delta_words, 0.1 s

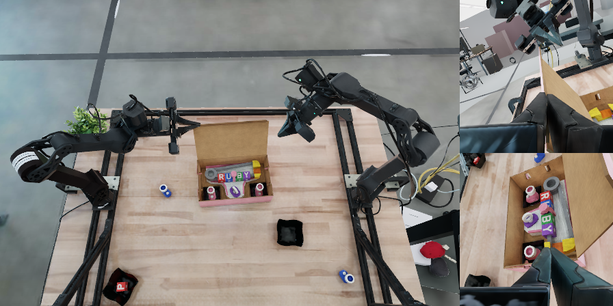R 164 814 455, -68 64 -35, -7 43 90, 0. L -109 800 479, 99 5 10, 8 37 -93, 2. Camera 1041, 0 90 43, 100 0 0

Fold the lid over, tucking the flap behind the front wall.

R right 0 tipaway 0 L right 2 up 2 near 24 tipaway 17 tipleft 1 close 2
